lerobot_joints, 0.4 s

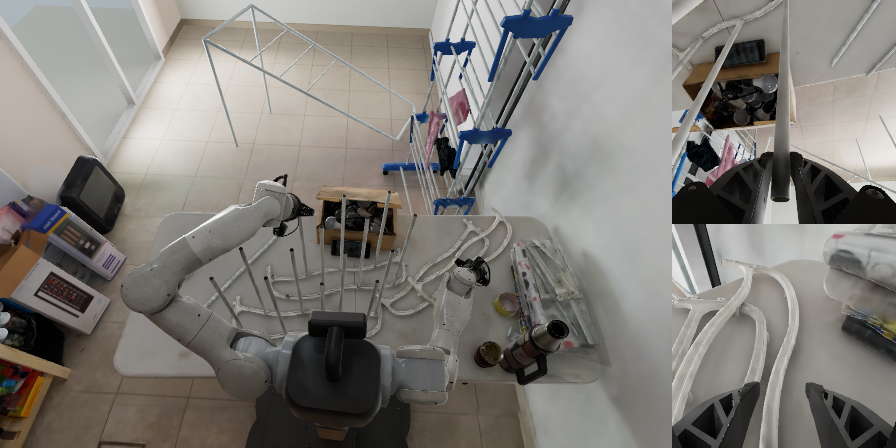R joints -76 -69 104 -72 31 30 -27, 518 -553 75, 62 -56 -55, -67 -74 0, 36. L joints 125 39 -154 -108 8 -45 -61, 463 140 490, 57 -13 -81, 22 98 0, 11. Camera -193 -2 1379, 56 2 -83, 6 -100 1
{"right_j1.pos": -76.4, "right_j2.pos": -68.8, "right_j3.pos": 104.0, "right_j4.pos": -72.3, "right_j5.pos": 30.5, "right_j6.pos": 30.4, "right_j7.pos": -27.3, "right_grip.pos": 44, "left_j1.pos": 125.1, "left_j2.pos": 39.1, "left_j3.pos": -154.4, "left_j4.pos": -108.0, "left_j5.pos": 8.3, "left_j6.pos": -44.8, "left_j7.pos": -61.3, "left_grip.pos": 14}

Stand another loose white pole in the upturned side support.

{"right_j1.pos": -76.4, "right_j2.pos": -68.8, "right_j3.pos": 104.0, "right_j4.pos": -72.3, "right_j5.pos": 30.5, "right_j6.pos": 30.4, "right_j7.pos": -27.3, "right_grip.pos": 44, "left_j1.pos": 125.1, "left_j2.pos": 39.2, "left_j3.pos": -154.4, "left_j4.pos": -107.9, "left_j5.pos": 8.2, "left_j6.pos": -44.9, "left_j7.pos": -61.4, "left_grip.pos": 26}
